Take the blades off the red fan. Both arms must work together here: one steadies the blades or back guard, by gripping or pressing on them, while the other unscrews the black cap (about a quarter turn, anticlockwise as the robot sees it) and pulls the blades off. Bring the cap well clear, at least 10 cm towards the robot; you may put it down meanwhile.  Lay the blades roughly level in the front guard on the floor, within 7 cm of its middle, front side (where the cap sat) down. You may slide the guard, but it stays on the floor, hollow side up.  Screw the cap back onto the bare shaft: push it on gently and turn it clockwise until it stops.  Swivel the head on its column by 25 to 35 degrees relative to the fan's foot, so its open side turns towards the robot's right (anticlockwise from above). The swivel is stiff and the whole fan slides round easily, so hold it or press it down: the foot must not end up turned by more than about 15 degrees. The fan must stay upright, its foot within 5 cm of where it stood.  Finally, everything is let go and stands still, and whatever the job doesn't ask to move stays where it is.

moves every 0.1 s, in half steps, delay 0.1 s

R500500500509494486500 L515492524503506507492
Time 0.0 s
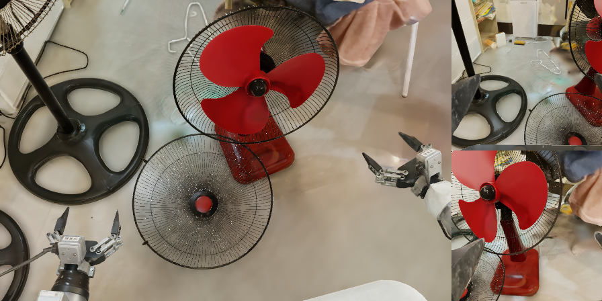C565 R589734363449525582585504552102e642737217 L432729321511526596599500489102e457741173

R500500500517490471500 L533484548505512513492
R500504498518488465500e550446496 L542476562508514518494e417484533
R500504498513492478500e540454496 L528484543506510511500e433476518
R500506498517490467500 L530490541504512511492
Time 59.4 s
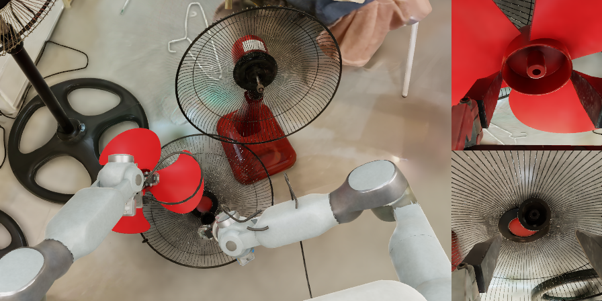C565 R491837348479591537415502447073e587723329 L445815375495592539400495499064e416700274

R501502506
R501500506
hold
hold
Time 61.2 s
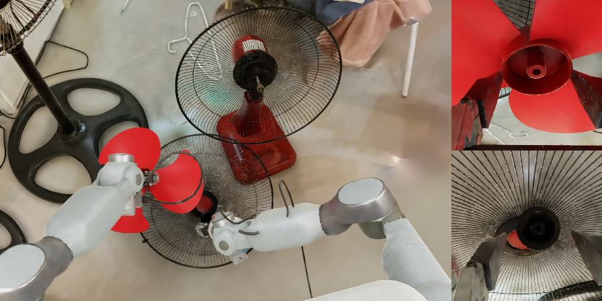C565 R488849353481590539412502452064e583733322 L445814375495592539400494499064e416698275

R495510505
R497510505e501516488
R497512503e501518484
R496516501
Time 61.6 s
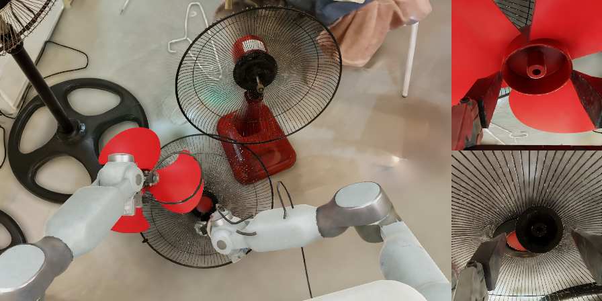C565 R488851355481590540412503452064e581735320 L445814375495592539400494499064e416698275

R497512503
R495504503500500502460
R498500500500500502460
R498500500500500500460
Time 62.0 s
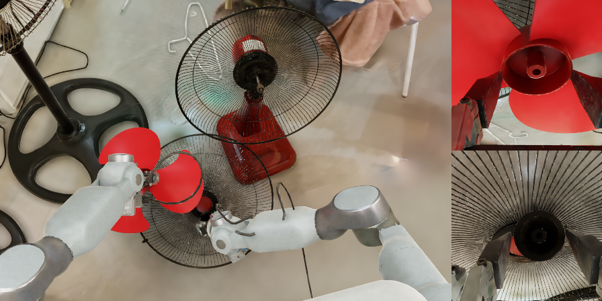C565 R487853355480590539412502452046e581736319 L445814375495592539400494499064e416698275

R500500500500502500460
R500500500500502500460
R500500500500500500460
hold
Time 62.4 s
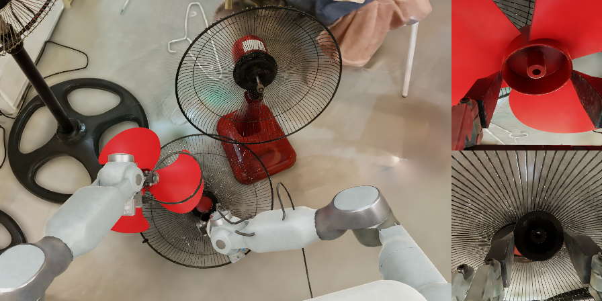C565 R487853355481590540412502452046e582736320 L445814375495592539400494499064e416698275

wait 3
R503478495
R508456490
R523442487503494505490
R534438483502490509490
R543448483502490509490e586480510 Le504484511
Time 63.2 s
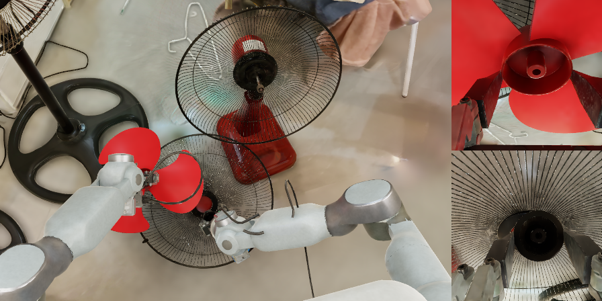C565 R493844353478589540413501450046e590732322 L445814375495592539400494499064e416698276

R539448482504488509490e585480506 Le503482513
R543448479502488509490
R543450481502488509490
R543448491504488511490
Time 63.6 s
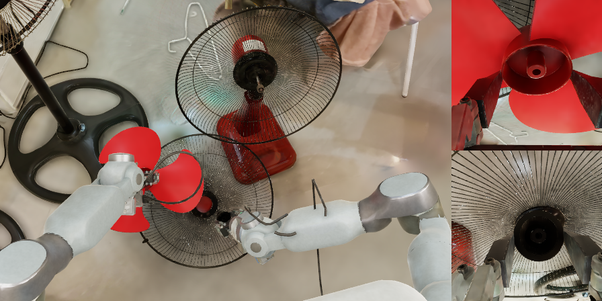C565 R501835351471587540417498444046e605728324 L445814375495592539400494500064e416696277

R547450490504486511490 L498502498
R544458493504488509490
R540462496502488509490 L528500496500498500490e507488514
R537462498502488509490 L559500492500494500490e511494517
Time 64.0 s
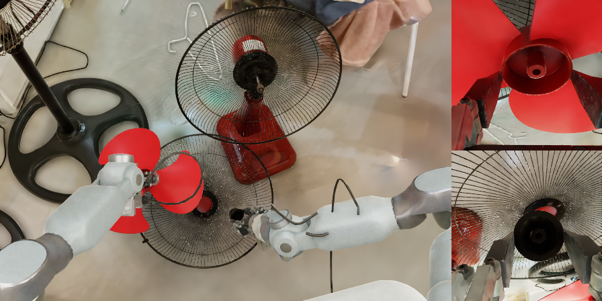C565 R510827349462584539422494437046e620720323 L445815375494592538400495499064e416696277

R546462506504488509490 L581500487500494500490
R529474500503492507490 L560500488
R532476503503492507490 L556504486500494498490
R532470503504488509490 L560502486500490500490
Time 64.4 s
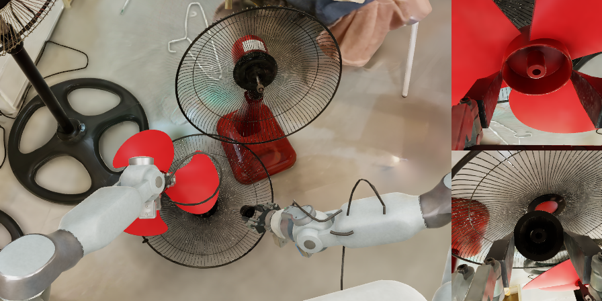C565 R517820349453580537429491430046e633712320 L457814373492592539400494492064e419697280

R549468511504488509490e564468469 L583502483498492500490
R530478504503492507490e544480477 L562502487
R532478505503492507490 L556502487500496500490
R533470501504488509490 L558504486500490500490
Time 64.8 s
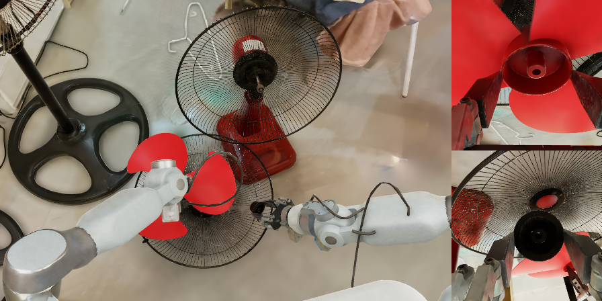C565 R524815350446576535435489425046e643707316 L468814371489592538401494487064e422700283

R549468511505490507490 L584504481500492498490
R529476506503492507490 L560502486
R531474507505490507490 L548522488498496500490
R543468507506488510490 L545540489498492500490e532546511
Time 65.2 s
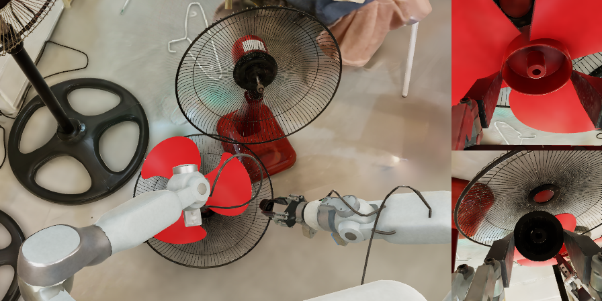C565 R531811351441573533440488421046e649702311 L480815369489592538402495483064e426703286

R552468513504490509490 L552546485498494500490e534550511
R551468511504488509490 L529558488
R552464513506486510490 L507568497
R552470515505490507490 L495570497
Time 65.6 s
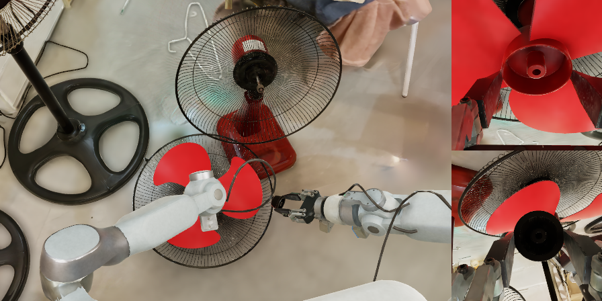C565 R542803351431567528451486414046e658695304 L488826368488592538402495480064e433712288

R554466516506488510490e532480458 L495568493
R558460515508484512490e532482454 L499566496
R553472518505490507490 L497552495
R526488512 L495536497
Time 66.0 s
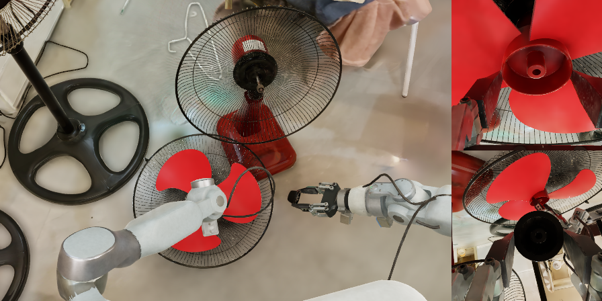C565 R552797353425561524460486410046e663691297 L488838367488592537402495480064e437717289

R505496505 L496526499
R500496502 L500516500500498500523
R500496502 L499510496500500500523
R500496502 L498504498500500500520
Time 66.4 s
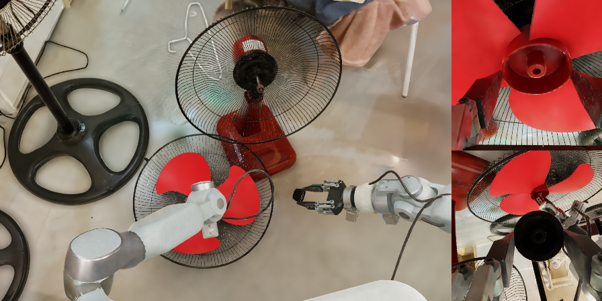C565 R553796353425561523460485409046e664690296 L488840368487592537402495480072e439719289

R500496502 L501504496500500500507
L499504496
L499504496
L499504496
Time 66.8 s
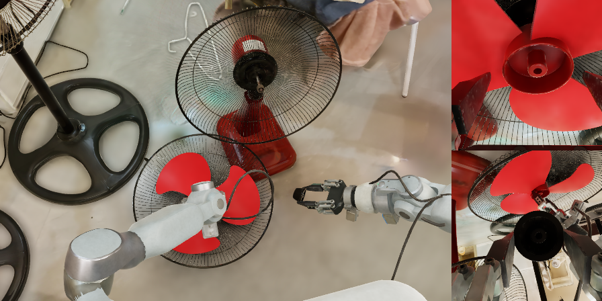C565 R553796354425561524460486409046e664690296 L488841368487592537402495480086e439719289

hold
R484490499503494507490 L501474488500500498500
R468478497504488511490 L503444478501500496500
R462478496504486509490 L505426477501500494500
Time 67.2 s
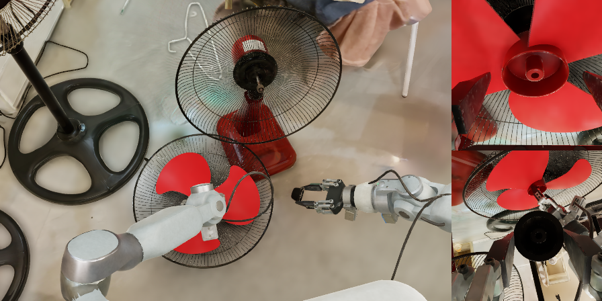C565 R550794353422558522463486408046e663691296 L487839365488592537402495479086e436718287

R460476497506484511490 L510422480501502484500e437470460
R456470497505482513490 L507424477504504474500e426470443
R465478501506486510490 L499436484503502476500
R463476500506486510490 L502438480501504476500
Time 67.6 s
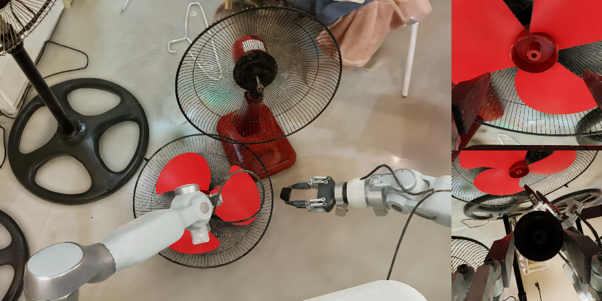C565 R542788351415551515475486404046e661693300 L486825360499593538402507480086e424712279

R458472497506482511490 L508428481504504470500
R465476499504486509490 L495440487505502477500
R465478501506486510490 L500442482503502476494
R458474497505482513490 L505434478502504472494
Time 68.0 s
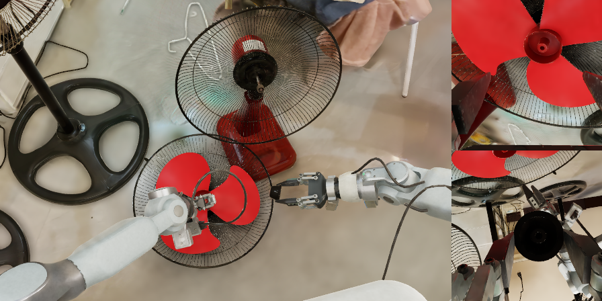C565 R534782350410543506488489401046e657695305 L486812355519590539405527483084e413705267

R463478500504486511490 L495442487503502478500
R467478503504488509490e483522515 L497442487503502478500e471486445
R460474497506484511490e478524518 L503432478502504472500e471484436
R462478498506486511490 L496446483503500478500
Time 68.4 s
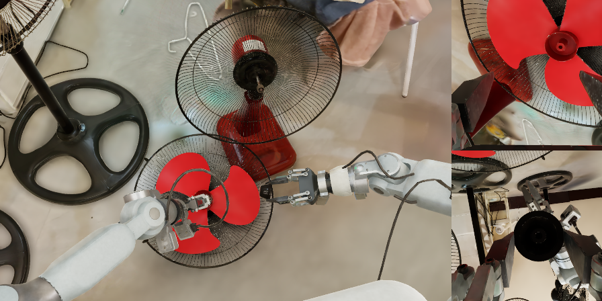C565 R527777349407536498499492400046e654697308 L485801351533586539410542485080e407701258

R464480498504486511490 L496446483503502478500
R460476497504484511490 L503436476502504472500
R463478500504486509490 L489448485503500478500
R465478501506486510490 L495444487503502478494
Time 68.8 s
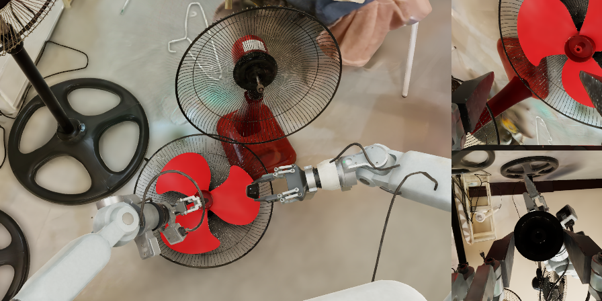C565 R518771347405528487513496401046e648702313 L483789347549577540420558486080e403697246

R459474499506484511490e470532516 L500432480504504472494
R463476500504486511490e473532511 L493444486503500478500
R463478502504488511490 L495446487503500478500
R459476499506484511490 L504432482504504472500
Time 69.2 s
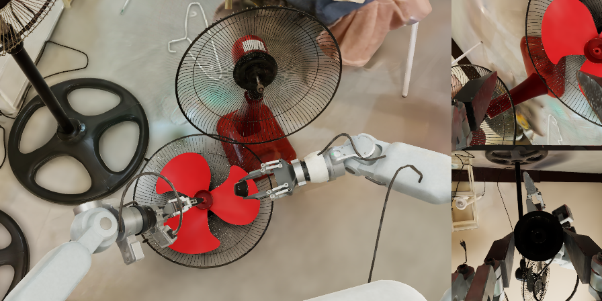C565 R512766346405522478522500403046e643706316 L482779343561568540430570488075e401694239

R464478498504486511490 L497446487503502478500
R465476503504488511490e465530511 L500448492500502480500
R463478500504486511490e463536510 L508438491501502476500
R461476500504488511490 L503440497503500478500
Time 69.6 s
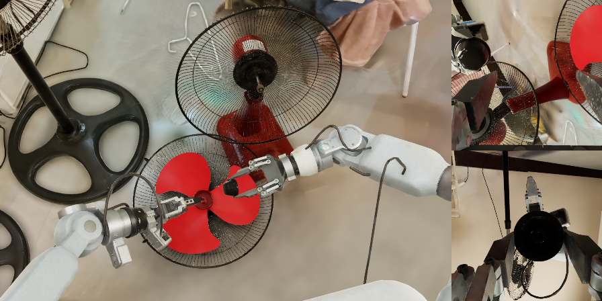C565 R503760345407514467534507406046e635710320 L483765340575554539445583491075e400692234

R481490504503494505490 L506452501501500484500
R495500505 L511462504501502486500
R499502504e500518490 L511466506503502488500
Re501522488 L509472508502500492500
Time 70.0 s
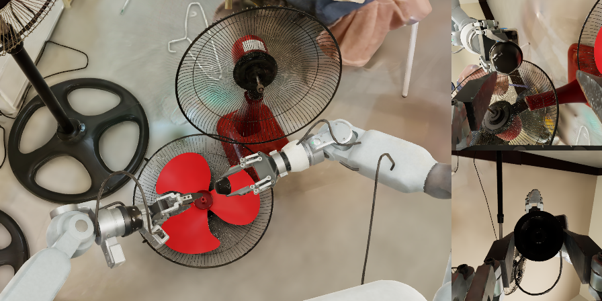C565 R501759345408513464537509408046e632713321 L484758340580545539454589492075e400691233

L509476506501500494500
L509480506501502494500
L507482506
L505482505501500496500e500486510
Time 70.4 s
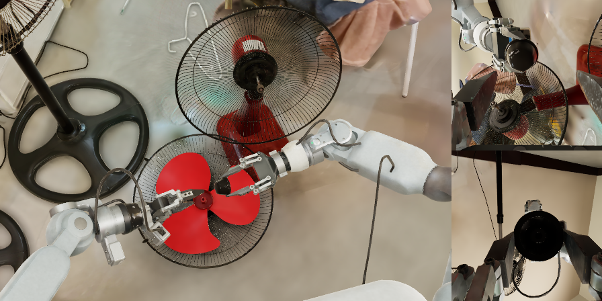C565 R501759345407512464537509407046e632715320 L485755340582542539457590492075e400691233

Re503522486 L505480505503500495500e498484510
Re503524486 L507484504
L503492503
L502496502
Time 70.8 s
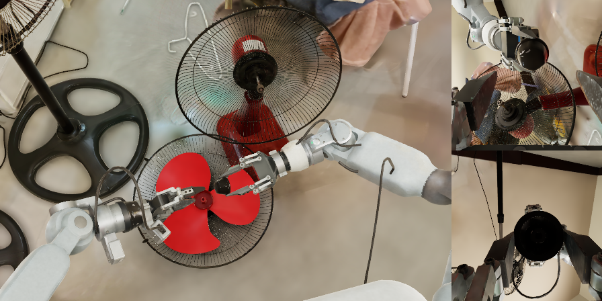C565 R501759345407512465536509407046e632717319 L486752341583539540460591493075e399689234

hold
hold
hold
hold
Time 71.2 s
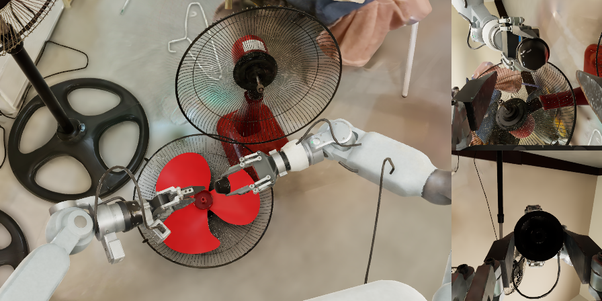C565 R501759345407512465536509407046e632717319 L486752341583539540460591493075e399689234

hold
hold
hold
L522508511498500500492
L543516519498500500492
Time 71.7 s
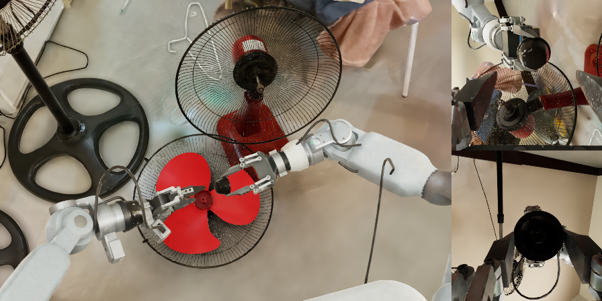C565 R501759345407512465537509407046e632718319 L487752342583540540460591492073e400689236

L536512512500502500494
L529514508500502500493
L528516514500500500494
L532516513
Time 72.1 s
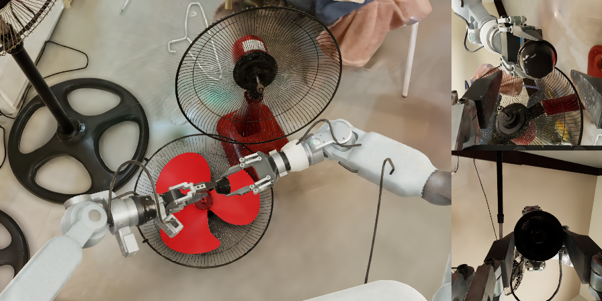C565 R501759345407512465537509407046e632718319 L494754345583539539460591494064e400691240

L517512508
L513510505
L513510507e502494519
L515510505e504494521
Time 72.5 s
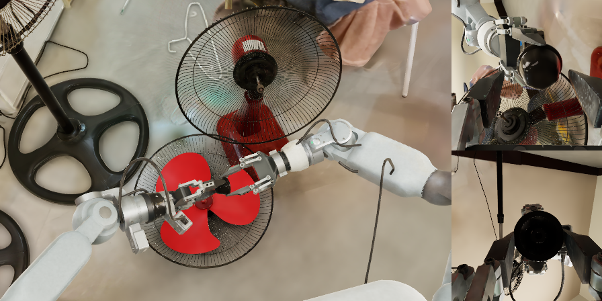C565 R501759345407512465537509407046e632718319 L499756347583539539460591493062e401693245

L509506504
L509504506
L511504506
L511506506
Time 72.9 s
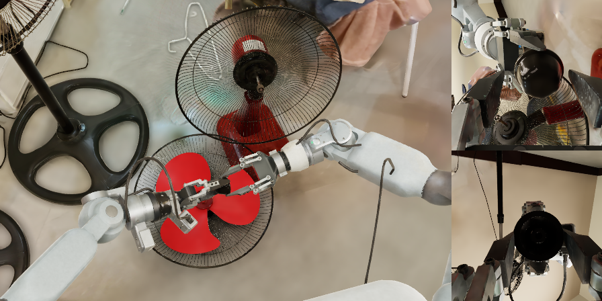C565 R501759345407512465537509407046e632718319 L501757348583539539460591493062e402692247

L507506504
L502506502498500500460
L500504500498500500460
L500502500498500500460
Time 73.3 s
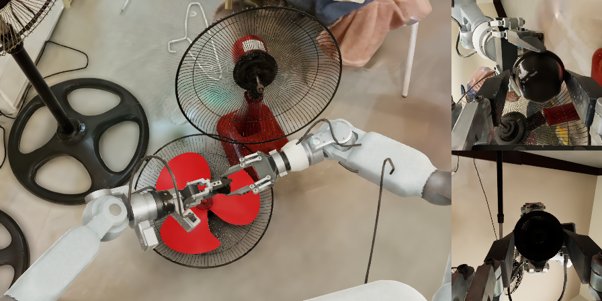C565 R501759345407512465536509407046e632718319 L502758349583540539460591493049e402693249

L502498498500500498460
L502498498500500498460
L502498498500500498460
hold
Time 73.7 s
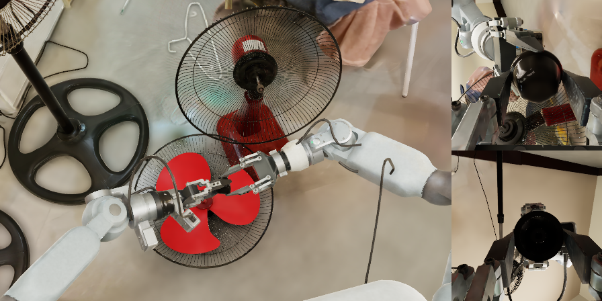C565 R501759345407512465537509407046e632718319 L502758349583540539460591493046e402693249

hold
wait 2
R500500500500500500524
R500500500500500500524
R500500500500500500521
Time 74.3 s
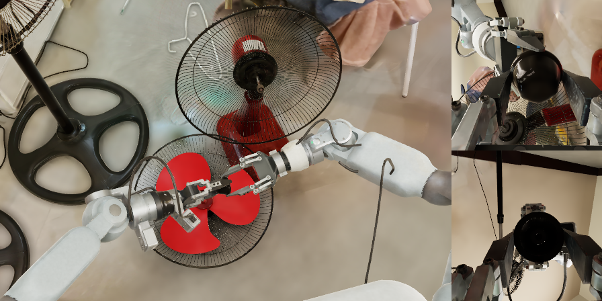C565 R501759345407513465537509407055e632718319 L502757348583539539461592493046e402693249

R500500500500500500508 L496506501
L496506501
L496506501
L498504500
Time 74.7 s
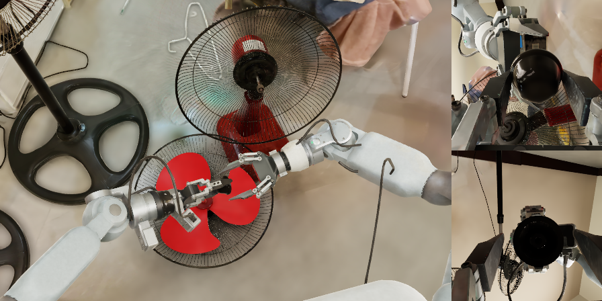C565 R501759345407513464537509407069e632718319 L502757349584538539461592493046e402693249

hold
R528500512500502500500
R554500524498504500500
R572502536498506498500
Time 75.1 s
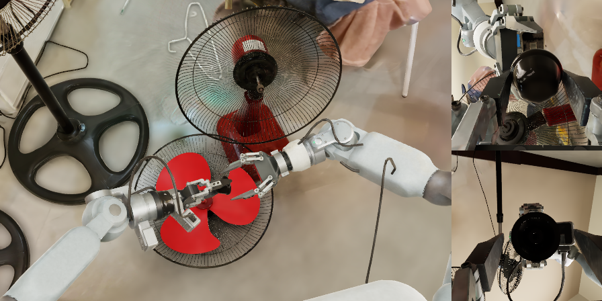C565 R504759346407512465536508407069e633717318 L502758349583539539461592493046e402693249

R544502524
R533518528499512496505e522512476
R538534533497522493505e532514464
R544538534497524493500 Le499488506
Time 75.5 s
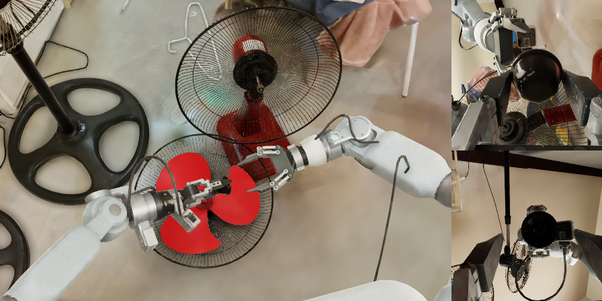C565 R513761352405514471530507405071e638717315 L502758349583539539461592493046e402693248

R539540529497524493505 L507494508503490507490e497484495
R532544531495526493505 L512482519508478512490
R528538520495520493500 L518478510506484510490
R528540520496522491506 L519478508507484508490
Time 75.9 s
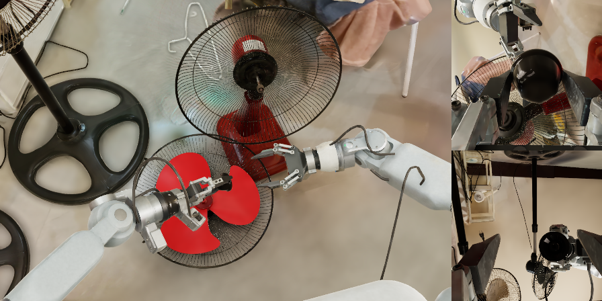C565 R521771360402520490511503401077e645717308 L504757350576543548455589491046e402691247

R533546529496526491505e526508467 L515478517508478512490
R530540521497520493500e519512469 L517478508504484509490
R528538524497522493505 L521476509507486508490
R532542533496528491500 L515478517508478512490
